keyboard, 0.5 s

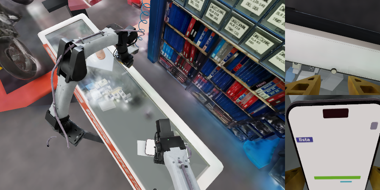R 88 703 23, 0 100 0, -12 0 -99, 75. L -101 685 500, 3 100 4, 79 0 -62, 30. Camera 724, 0 92 40, 100 0 0

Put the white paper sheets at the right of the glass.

R> x17 L> x1
